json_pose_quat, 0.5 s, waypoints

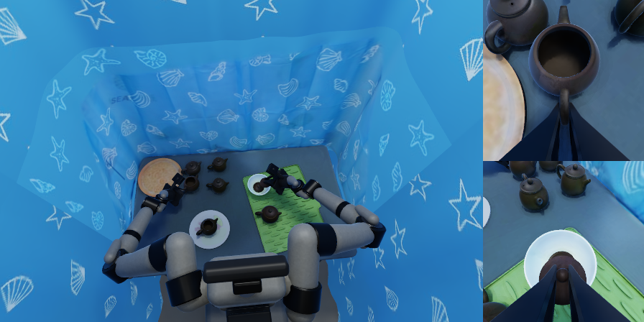R 464 -131 112, 38 70 -60, 88 -48 0, 13. L 475 271 32, 46 -44 -77, -68 -73 1, 9. Camera -96 5 1268, 51 -2 -86, -7 -100 -2
{"right": {"position": [0.464, -0.131, 0.112], "rotation": [0.228, -0.771, -0.455, -0.382], "gripper": 0.013}, "left": {"position": [0.475, 0.271, 0.032], "rotation": [0.129, 0.876, -0.342, 0.316], "gripper": 0.009}}

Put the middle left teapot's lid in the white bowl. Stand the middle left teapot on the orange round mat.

{"right": {"position": [0.474, -0.104, 0.091], "rotation": [0.230, -0.770, -0.456, -0.383], "gripper": 0.000}, "left": {"position": [0.475, 0.279, 0.060], "rotation": [0.126, 0.880, -0.335, 0.312], "gripper": 0.000}}
